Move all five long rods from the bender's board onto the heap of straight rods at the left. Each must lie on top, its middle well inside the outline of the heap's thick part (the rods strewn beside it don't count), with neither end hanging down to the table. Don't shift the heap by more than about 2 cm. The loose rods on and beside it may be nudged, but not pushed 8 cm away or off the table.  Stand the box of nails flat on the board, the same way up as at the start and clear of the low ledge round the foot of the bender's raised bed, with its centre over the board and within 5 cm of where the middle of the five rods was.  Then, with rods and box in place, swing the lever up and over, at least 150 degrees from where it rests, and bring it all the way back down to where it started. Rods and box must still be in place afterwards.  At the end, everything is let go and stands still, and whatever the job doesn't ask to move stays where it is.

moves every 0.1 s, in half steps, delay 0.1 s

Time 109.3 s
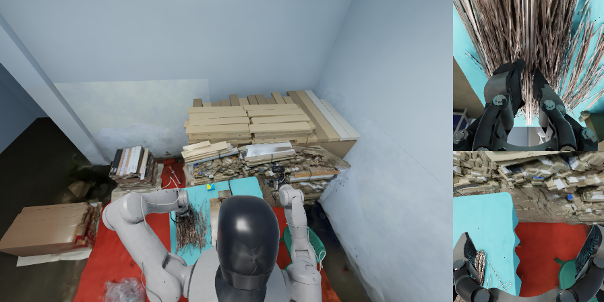C548 R577737403491556582600502510121e599754296 L439773352500600500597500524008e413648310

L500502504502498500520
L500498500500500500516
L500494498
L500474500
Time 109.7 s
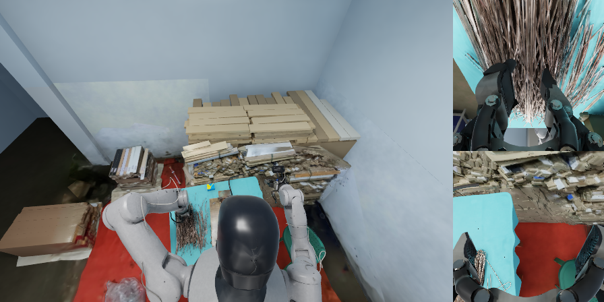C548 R577737403491556582600502510121e599754296 L439772352500600500597500525027e412646308

L500456500
L503434508e489476461
L505422514e491474459
L516424531
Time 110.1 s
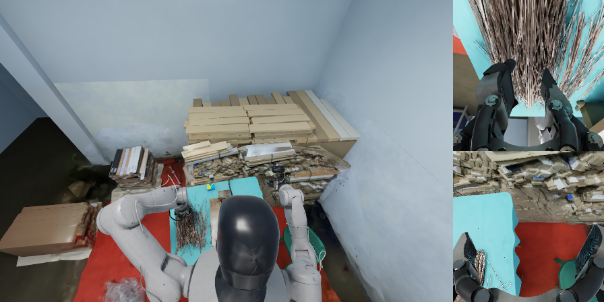C548 R577737403491556582600502510121e599754296 L439761352500600499597500525027e413643304

L519432543
L512462529
L503486512
hold
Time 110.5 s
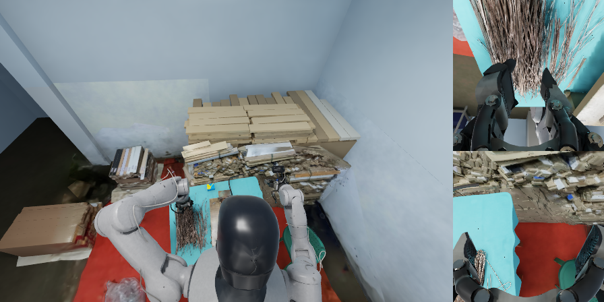C548 R577737403491556582600502510121e599754296 L442753357500600501597500525027e415640302

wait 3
L516502525502500502500
L534504552506500502500
L536504553508500501500
L534506552506500502540
